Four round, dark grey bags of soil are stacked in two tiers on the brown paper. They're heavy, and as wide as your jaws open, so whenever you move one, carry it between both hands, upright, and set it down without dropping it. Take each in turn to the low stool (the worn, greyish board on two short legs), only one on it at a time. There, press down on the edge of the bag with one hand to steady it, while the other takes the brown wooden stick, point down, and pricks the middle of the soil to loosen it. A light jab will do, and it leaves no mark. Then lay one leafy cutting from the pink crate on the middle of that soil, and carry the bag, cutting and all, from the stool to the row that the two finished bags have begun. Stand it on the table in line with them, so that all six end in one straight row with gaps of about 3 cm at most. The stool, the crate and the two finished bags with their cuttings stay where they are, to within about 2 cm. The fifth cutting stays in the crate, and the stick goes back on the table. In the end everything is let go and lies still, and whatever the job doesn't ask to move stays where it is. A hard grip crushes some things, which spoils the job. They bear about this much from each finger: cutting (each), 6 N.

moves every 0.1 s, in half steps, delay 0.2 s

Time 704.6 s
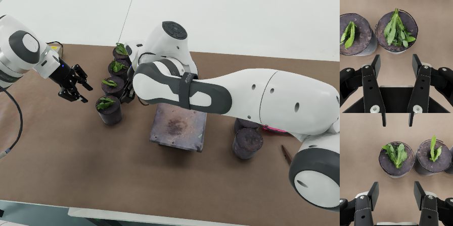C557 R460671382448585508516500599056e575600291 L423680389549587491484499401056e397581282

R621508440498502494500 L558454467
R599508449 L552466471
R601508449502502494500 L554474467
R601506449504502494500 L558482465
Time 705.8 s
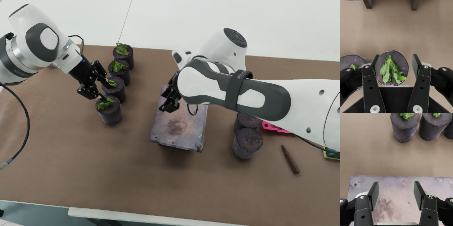C557 R495670370448585507516501599056e589583269 L446672382547587488481496402056e399579276

R615510446500502494500 L572490462506496494500
R603508453500502492500 L560490465506496492500
R605508452500504492500 L564490465506494492500
R605506448500504492500 L566490465507494490500
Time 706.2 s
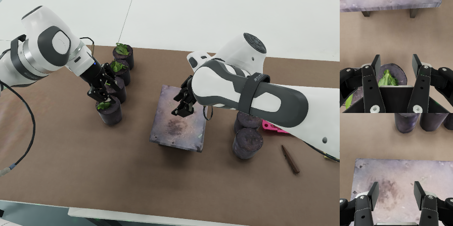C557 R506671366448585507516501599056e591580260 L454672379546588487480496402056e400579274

R613508446500502494500 L574490462507494490500
R599508451500502494500 L560488465504494492500
R601508451500504494500 L560488465504494492500
R603508449500504494500 L562488465504494492500
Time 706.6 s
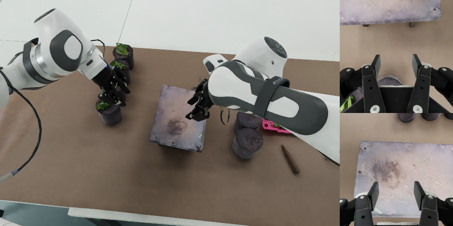C557 R517671362449585508516501599056e592579252 L463673376546588488480497402056e401579273

R613508446500504494500 L570488464505496490500
R597508451 L558490467505496490500
R599506451 L560492465505496490500
R601506451 L562492465504494492500
